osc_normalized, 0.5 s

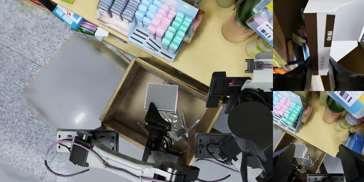R 194 -172 314, 84 0 -54, 1 -100 2, 87. L 113 15 -171, 93 -22 -30, -32 -6 -95, 29. Camera 144 -12 872, 3 9 -100, 2 -100 -9

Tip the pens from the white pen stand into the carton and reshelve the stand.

[0.000, 0.000, 0.000, 0.000, 0.000, 0.000, -1.00, -0.003, 0.002, -0.001, 0.004, -0.007, -0.003, 0.48]
